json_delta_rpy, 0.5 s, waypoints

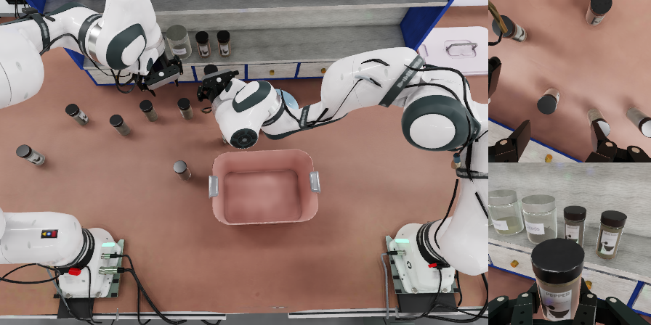R 530 131 182, 84 31 -45, 35 -94 1, 44. L 462 270 237, -1 1 -100, -47 88 1, 72. Camera -88 27 1045, 35 0 -94, -1 -100 -1

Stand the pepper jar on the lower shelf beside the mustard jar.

{"right": {"position": {"x": 99.3, "y": -114.3, "z": 1.6}, "rotation": {"roll": -0.1, "pitch": 0.5, "yaw": -11.0}, "grip": 0.04}, "left": {"position": {"x": -11.6, "y": 79.4, "z": -31.9}, "rotation": {"roll": -0.3, "pitch": -1.2, "yaw": 33.8}}}
